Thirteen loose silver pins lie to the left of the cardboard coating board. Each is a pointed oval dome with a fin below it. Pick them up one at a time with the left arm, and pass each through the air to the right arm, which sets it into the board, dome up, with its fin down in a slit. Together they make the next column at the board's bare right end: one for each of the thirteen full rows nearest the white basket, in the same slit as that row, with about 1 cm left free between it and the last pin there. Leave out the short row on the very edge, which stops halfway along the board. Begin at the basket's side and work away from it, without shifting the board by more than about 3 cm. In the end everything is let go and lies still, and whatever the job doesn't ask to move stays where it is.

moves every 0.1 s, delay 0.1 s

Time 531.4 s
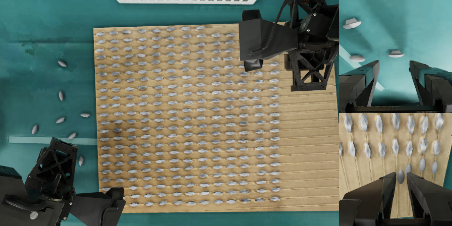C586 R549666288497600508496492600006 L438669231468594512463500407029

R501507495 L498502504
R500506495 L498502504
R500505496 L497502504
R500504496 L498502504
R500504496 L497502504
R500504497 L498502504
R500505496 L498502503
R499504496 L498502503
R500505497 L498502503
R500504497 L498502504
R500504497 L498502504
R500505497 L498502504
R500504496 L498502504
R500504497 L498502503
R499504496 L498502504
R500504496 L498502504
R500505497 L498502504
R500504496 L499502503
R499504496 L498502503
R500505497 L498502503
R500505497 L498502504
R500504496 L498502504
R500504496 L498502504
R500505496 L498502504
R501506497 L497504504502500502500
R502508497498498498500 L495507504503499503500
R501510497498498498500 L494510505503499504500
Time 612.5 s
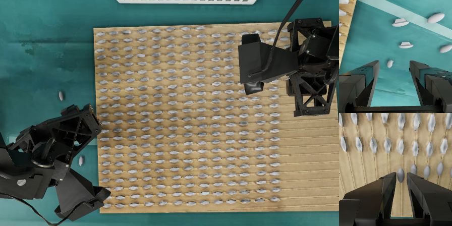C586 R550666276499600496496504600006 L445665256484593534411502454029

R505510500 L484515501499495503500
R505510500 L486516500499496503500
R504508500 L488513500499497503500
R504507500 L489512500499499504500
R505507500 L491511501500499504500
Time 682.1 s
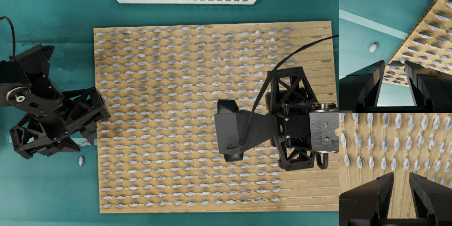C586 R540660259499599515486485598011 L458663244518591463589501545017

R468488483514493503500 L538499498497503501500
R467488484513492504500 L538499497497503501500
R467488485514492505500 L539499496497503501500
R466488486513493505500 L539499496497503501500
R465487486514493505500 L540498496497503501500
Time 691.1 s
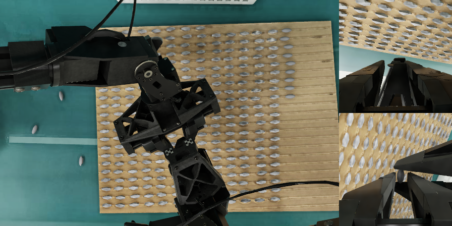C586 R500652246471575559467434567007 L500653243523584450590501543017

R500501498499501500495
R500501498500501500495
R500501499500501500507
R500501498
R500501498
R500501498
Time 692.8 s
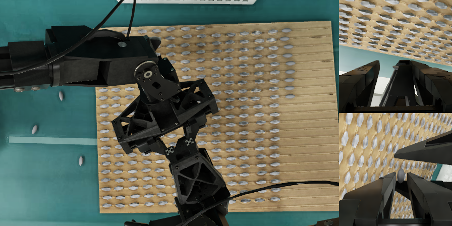C586 R500652246471575560467434567006 L499654244521584451591503542029

R499502498 L503500500
R499497495499499501500 L507492503500499497500
R499493492 L508487505500498496500
R507490489498500500500 L506485507500500496500
R515488485497501498500 L503482509501502496500
R525493484494502497500 L498485512502506497500
R532501487492503496500 L495488513504509498500
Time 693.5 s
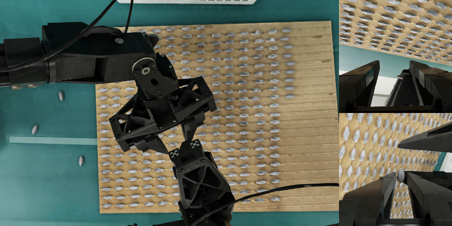C586 R502648244473576558469436570006 L497653245519585451591503541029

R538509495490506495500 L493491512505512498500
R541515501488508494500 L493492511506515497500
R533514503489506495500 L496493509504512496500
R533516507489507495500 L494494509504512497500
R536517509488508495500 L490497509505514497500
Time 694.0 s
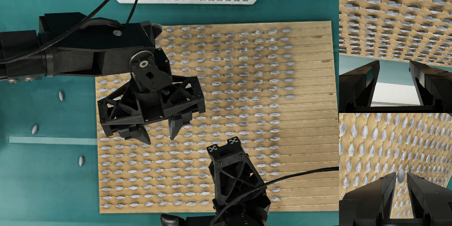C586 R517651242482586548472449581006 L490653248508588452597503523029

R532515507489506495500 L491498508505512498500
R532516510488506495500 L490498506505513498500
R535518513487507495500 L487500506505516498500
R530516513489507495500 L489499505504514498500
R530516515489507496500 L489499504505514497500
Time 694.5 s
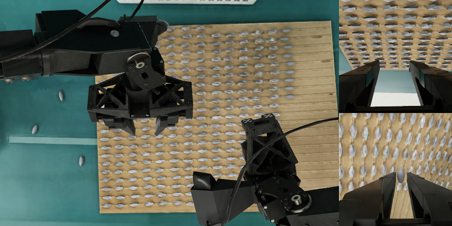C586 R530656247491594533480465592006 L484655251498591458600503502029

R532518517487507496500 L488499505505515497500
R528517516489506496500 L490499505505513497500
R527517520488507496500 L490500505505514497500
R530519521486507496500 L488501506505516497500
R525517518489507497500 L491499505504513496500
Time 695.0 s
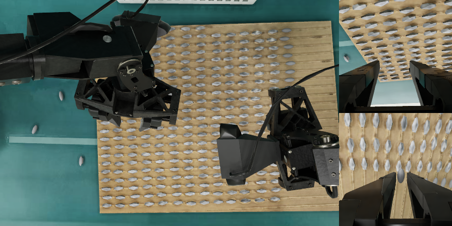C586 R542660255496598517487483598006 L477657254491593465598503481029

R523517517490507497500 L489500505505515496500
R522518514489505497500 L486502507506518496500
R520520514491505497500 L483503507506521495500
R516521510493504497500 L483504508506521495500
R511518502496501497500 L484503509506520494500
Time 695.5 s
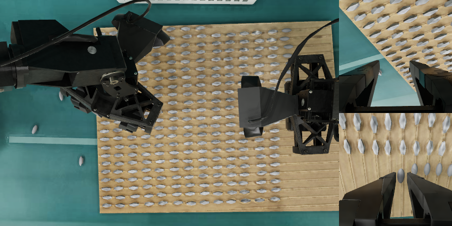C586 R549665264498600504496496600006 L469659256485596475590502456029

R508516499497501497500 L484504508506521494500
R507513497498500497500 L483504509506521494500
R507512498498500496500 L483505508505521494500
R504508498499499497500 L483505510505520494500
R503506498499499498500 L483505511505520494500
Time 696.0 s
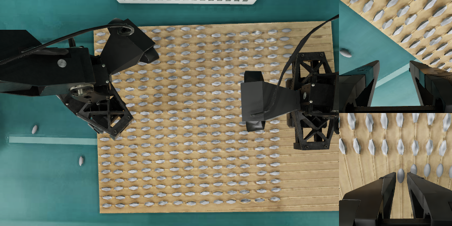C586 R550667264498600502497498600006 L459661260485598487572502431029

R502505498 L482505510504520493500
R502506498 L483505510504520493500
R503506498 L483506510503520493500
R503506498 L482506511503520493500
R503506498 L483505511503519492500
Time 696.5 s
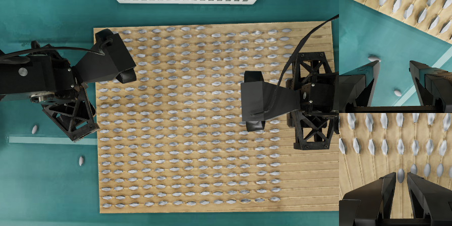C586 R550667264498600502497498600006 L449664264491600496546501411029

R502506498 L484505510503518493500
R502506498 L491504507502512495500
R503506498 L494505505501510495500
R503506499 L494507505500509495500
R503506498 L496506505500507496500
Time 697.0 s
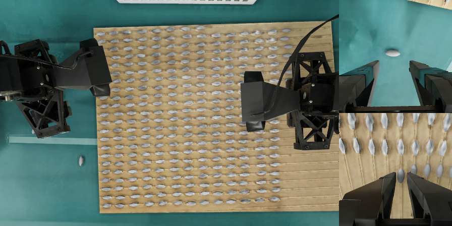C586 R550667264498600502497498600006 L443666267498600500525501403029

R503506498 L500506504500504498500
R503506498 L501507502
R503506499 L500509502500502499500
R503506498 L500510502
R503506499 L501509502
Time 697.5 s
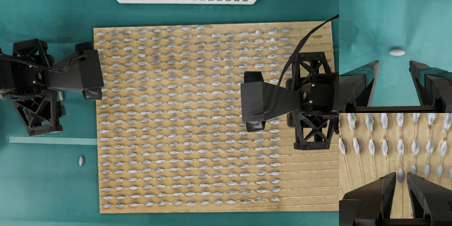C586 R550667264498600502497498600006 L441669268500600501519500402029

R502506498 L501509502
R503506498 L503506502
R503506498 L502505502
R503506498 L503502500500502499500
R503506498 L504501500
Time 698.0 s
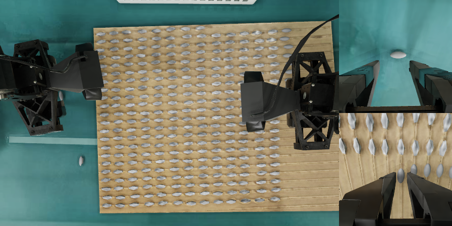C586 R550667264498600502497498600006 L441670268501600501519500402029

R503506498 L504501500
R503506498 L504500500
R503506498 L504501500
R503506498 L504501500
R503506498 L504501500
R503506498 L504501500
R503506499 L504500501
R503506498 L504501500
R502506498 L505501500
R503506498 L504500500
R503506498 L504501500
R503506499 L504501501
R503506498 L504501500
R503506499 L505501500
R503506498 L505501500
R503506498 L504501501
R503506498 L504501500
R503506498 L504501500
R503506498 L504501500
R503506498 L504500500
R503505499 L505500501
R502505499 L505500501
R503505499 L504501500
R503505499 L505501500
R502505499 L504501500
R502506499 L505503500
R502507500500499498500 L504505500499502499500
R503508500500499497500 L505508499
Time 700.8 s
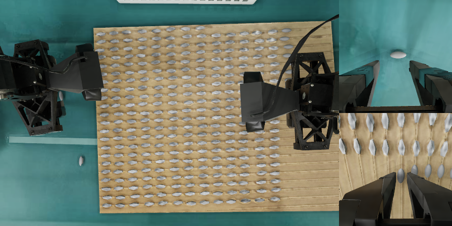C586 R550667264498600501497498600006 L441670268501600501518500402029

R504510499500500497500 L505510499
R502507499 L505508499
R502508499 L504508500499501501500
R503510499499500497500 L504509499
R503510499499500497500 L504509499
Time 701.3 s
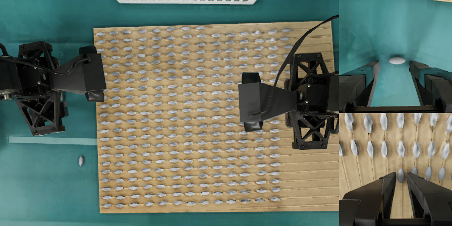C586 R550670264500600502496498600006 L441673268500600500517500402029

R503510499 L504507500
R501506499 L504505500
R502506499 L503504500
R502503499 L503504499
R502502499 L503504500
